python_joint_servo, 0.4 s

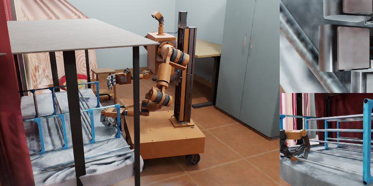R joints 54 -69 -85 -94 19 -27 90, 321 -323 216, -5 99 12, -59 -12 80, 114, tips -130 -31 146, -225 -161 109, -204 -194 105, -174 -219 94. L joints -112 -52 -7 92 84 -51 56, 458 249 16, -15 -1 -99, 90 41 -14, 0, tips -139 69 118, -121 91 111, -67 84 91, -45 108 83. Torso joints 358. Base. Camera 586 2128 964, -17 -92 -34, -98 18 0
right.servo_j([0.950, -1.202, -1.485, -1.638, 0.331, -0.479, 1.568])
right.gripper.move(0.114)
right.move_thumb(-0.130, -0.031, 0.146)
right.move_index(-0.225, -0.161, 0.109)
right.move_middle(-0.204, -0.194, 0.105)
right.move_ring(-0.174, -0.219, 0.094)
left.servo_j([-1.957, -0.901, -0.115, 1.604, 1.464, -0.899, 0.979])
left.gripper.move(0.000)
left.move_thumb(-0.139, 0.069, 0.118)
left.move_index(-0.121, 0.091, 0.111)
left.move_middle(-0.067, 0.084, 0.091)
left.move_ring(-0.045, 0.108, 0.083)
torso.move(0.358)
base.move(0.000, 0.000, 0.000)

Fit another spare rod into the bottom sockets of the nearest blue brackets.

right.move_thumb(-0.131, -0.031, 0.146)
right.move_index(-0.225, -0.161, 0.110)
right.move_middle(-0.203, -0.194, 0.105)
left.servo_j([-1.957, -0.910, -0.115, 1.599, 1.464, -0.898, 0.984])
left.move_thumb(-0.140, 0.069, 0.117)
left.move_index(-0.121, 0.092, 0.112)
